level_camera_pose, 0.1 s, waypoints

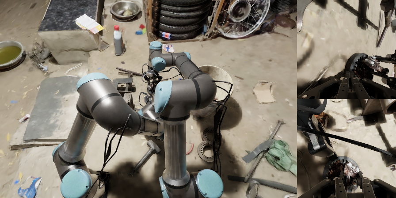R 29 925 753, -6 98 -17, -93 0 37, 36. L 58 961 685, -6 74 67, -7 -67 74, 4. Camera 989, 1 83 56, 100 -1 0
R507731438494598483407500537036 L514740421494574567493433574004

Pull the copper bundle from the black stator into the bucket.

R508725438494598483407500536000 L514741421494574566493433574000
